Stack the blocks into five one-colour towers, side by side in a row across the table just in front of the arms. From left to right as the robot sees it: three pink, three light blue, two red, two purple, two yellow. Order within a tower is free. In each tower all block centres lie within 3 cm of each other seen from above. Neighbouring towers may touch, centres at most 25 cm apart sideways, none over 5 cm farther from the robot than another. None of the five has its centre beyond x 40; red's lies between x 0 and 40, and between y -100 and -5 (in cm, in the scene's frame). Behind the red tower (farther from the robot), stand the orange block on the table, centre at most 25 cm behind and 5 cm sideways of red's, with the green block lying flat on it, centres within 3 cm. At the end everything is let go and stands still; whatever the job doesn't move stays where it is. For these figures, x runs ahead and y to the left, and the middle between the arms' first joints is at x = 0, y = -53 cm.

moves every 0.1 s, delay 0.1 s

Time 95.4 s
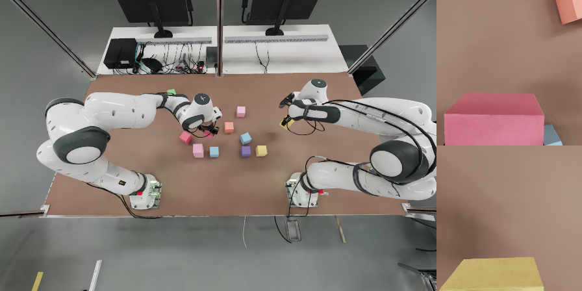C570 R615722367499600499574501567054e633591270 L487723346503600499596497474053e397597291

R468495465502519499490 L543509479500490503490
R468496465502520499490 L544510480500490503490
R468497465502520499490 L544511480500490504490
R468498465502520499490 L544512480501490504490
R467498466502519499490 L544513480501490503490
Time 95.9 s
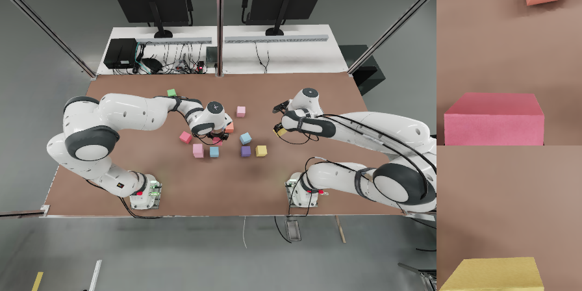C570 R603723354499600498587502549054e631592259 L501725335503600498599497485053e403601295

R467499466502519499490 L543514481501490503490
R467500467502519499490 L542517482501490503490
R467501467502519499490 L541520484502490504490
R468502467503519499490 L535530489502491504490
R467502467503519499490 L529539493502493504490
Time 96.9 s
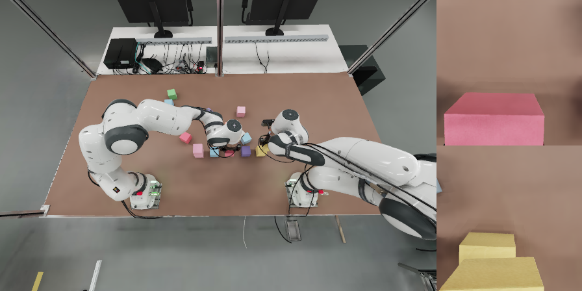C570 R581729329501600498600499509054e630595247 L520743322501600496600499501053e419613303

R489518499502504501490 L507520508504499501490
R488519500501504501490 L507518507505499502490
R488517500500503501490e490495523 L507515507504499502490
R488515501500503502490e489495523 L507515507504499501490
R488513503 L507514507504499501490
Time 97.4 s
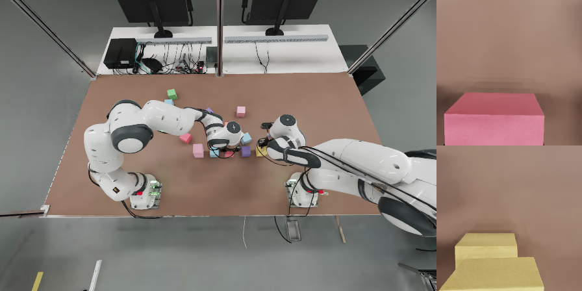C570 R581734327502600500600498505054e629595249 L520748322501600496600499502053e421616305

R489512503 L506515507504499501490
R489512503 L506515506504499502490
R489512502 L506515506504499502490
R489509502 L506513506504499501490
R489507502 L507511506504499501490
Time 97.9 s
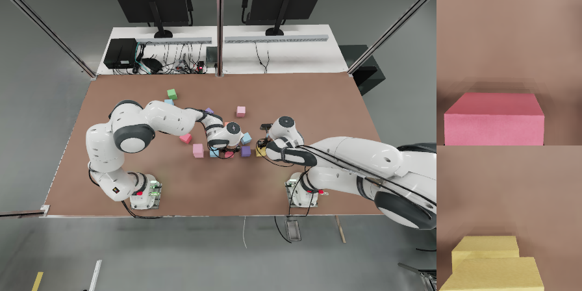C570 R581738327501600500600499504054e626594253 L520750322501600495600499502053e422617306

R489504503 L506510507505499501490
R489503503 L506509507505499502490
R489502503 L506508506504500502490
R489502503 L506508506504500502490
R489502503 L505508506504500502490
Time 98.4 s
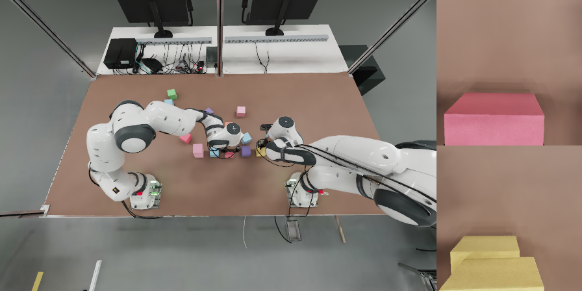C570 R581739327501600499600499504054e626594255 L520751322502600496600499502053e423617306

R489502503 L505508506504499502490
R489502503 L505508506504500502490
R491502502 L505508506504500502490
R492501502 L505508506504499502490
R494500502 L504508506504499502490
R495499502 L504508506504499502490
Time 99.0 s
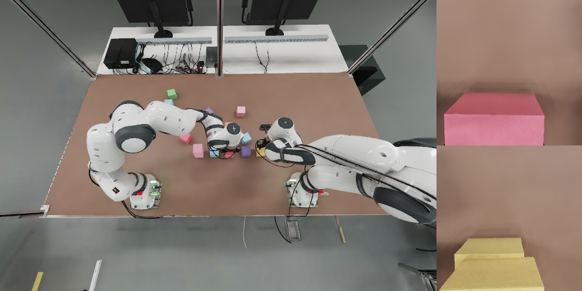C570 R579740327500600500600500503054e626594256 L521751322502600496600499502053e423617306

R495499502 L504508506504500502490
R495498502 L504508506504500502490
R496498502 L504508506504500502490
R497499502 L504508506504500502490
R498499501 L504508506504500502490
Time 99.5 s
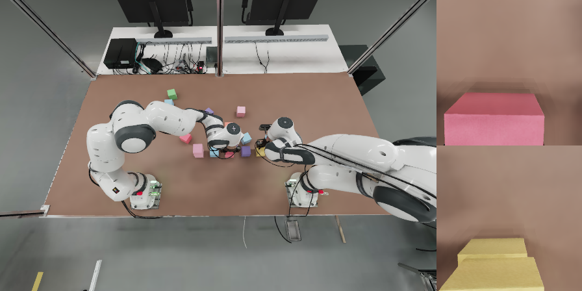C570 R578740327500600500600500503054e626593257 L520751322501600496600499502053e423618306

R498499501 L505508505503499501490
R498499501 L504506503
R498499501 L502503502
R498499501 L501501502
R498499501 L500500502
